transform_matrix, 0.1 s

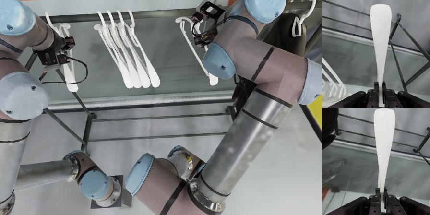R 371 -225 1204, 62 14 -77, -22 98 0, 8. L 375 288 1203, 61 17 -77, -27 96 0, 8. Camera -170 -48 1630, 54 -1 -84, -6 -100 -2
right matrix: -0.754 -0.221 0.619 0.371 -0.169 0.975 0.142 -0.225 -0.635 0.002 -0.772 1.204; gripper: 0.008
left matrix: -0.743 -0.269 0.612 0.375 -0.210 0.963 0.167 0.288 -0.635 -0.004 -0.773 1.203; gripper: 0.008

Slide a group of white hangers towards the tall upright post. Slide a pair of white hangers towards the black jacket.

right matrix: -0.766 -0.060 0.641 0.367 -0.047 0.998 0.037 -0.332 -0.642 -0.002 -0.767 1.206; gripper: 0.000
left matrix: -0.759 -0.132 0.637 0.372 -0.103 0.991 0.083 0.355 -0.643 -0.002 -0.766 1.202; gripper: 0.000
